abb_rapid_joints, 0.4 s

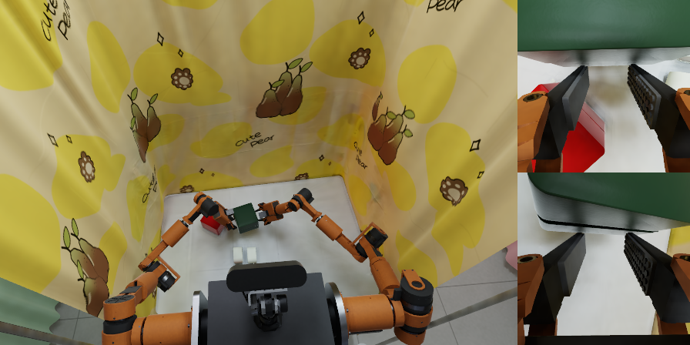R joints 147 -85 -142 -61 51 67 -70, 562 -6 95, 33 43 -84, 86 23 46, 38. L joints -119 -87 138 -83 -33 84 26, 531 122 94, 8 -32 -94, -96 -26 1, 39. Camera -137 13 1481, 57 -2 -82, -8 -100 -3
T_ROB_R: MoveAbsJ [147.0,-85.0,-142.4,-61.1,51.3,66.5,-69.6], vmax, fine, tool0;
T_ROB_R: g_MoveTo 38.4;
T_ROB_L: MoveAbsJ [-119.4,-87.0,137.8,-82.9,-32.6,83.6,26.2], vmax, fine, tool0;
T_ROB_L: g_MoveTo 38.7;

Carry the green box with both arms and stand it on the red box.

T_ROB_R: MoveAbsJ [149.1,-88.4,-140.6,-59.0,50.7,68.6,-69.6], vmax, fine, tool0;
T_ROB_R: g_MoveTo 40.0;
T_ROB_L: MoveAbsJ [-120.4,-84.0,135.6,-86.8,-35.2,86.1,27.1], vmax, fine, tool0;
T_ROB_L: g_MoveTo 40.2;
